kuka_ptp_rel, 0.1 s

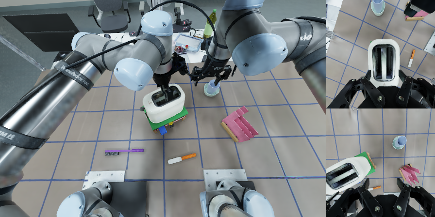R joints 93 -89 84 -86 -91 4, 498 -215 373, -1 -1 -100, -1 -100 1, 88. L joints -117 -105 -74 -91 90 38, 479 -18 343, 0 0 -100, -90 -44 0, 88. Camera 181 -34 810, 42 3 -91, -2 -100 -5

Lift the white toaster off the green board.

L: PTP_REL {A1 -0.03, A2 -0.02, A3 -0.31, A4 0.39, A5 -0.01, A6 0.00}
L: GRIP(47.6)
